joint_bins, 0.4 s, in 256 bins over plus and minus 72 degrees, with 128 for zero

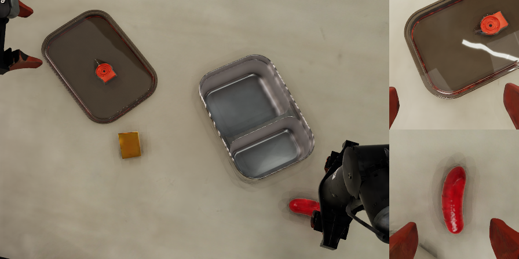R joints 24 92 -51 2 55 110, 249 -217 86, -2 0 -100, -100 10 2, 68. L joints 23 122 -84 -41 62 110, 428 347 87, 27 -50 -82, -90 -43 -3, 95. Camera 70 -37 887, 30 7 -95, 22 -98 0

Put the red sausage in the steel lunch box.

126 137 139 136 106 122 146 128 128 128 128 128 128 246
